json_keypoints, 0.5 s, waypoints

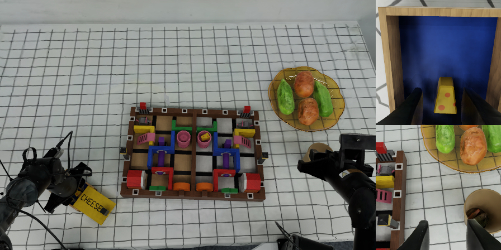R 204 -323 240, 67 -7 -74, -10 -99 0, 27. L 185 295 27, -1 1 -100, 84 -55 -1, 28. Camera 0 -2 866, 42 -3 -91, -4 -100 2
{"right": {"points": [124.4, -314.6, 329.1, 206.9, -300.1, 240.0, 202.0, -346.7, 240.2]}, "left": {"points": [185.9, 294.3, 147.4, 205.1, 282.2, 27.1, 164.7, 308.7, 27.7]}}

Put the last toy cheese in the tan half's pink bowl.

{"right": {"points": [124.4, -314.7, 329.1, 206.8, -299.8, 239.9, 201.8, -347.2, 240.2]}, "left": {"points": [187.6, 294.3, 145.5, 196.6, 289.9, 25.5, 180.0, 301.0, 25.5]}}
